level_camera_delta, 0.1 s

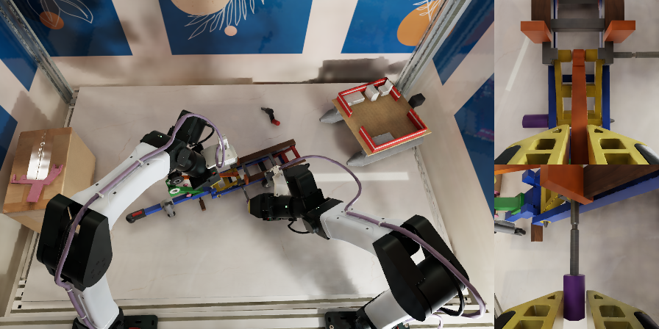R 18 843 331, -76 61 24, 65 71 27, 14. L -84 801 403, 41 90 17, 40 -1 -92, 10. Camera 905, 0 88 48, 100 0 0

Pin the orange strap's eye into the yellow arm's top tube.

R498501506500500500486 L500500500500500500490
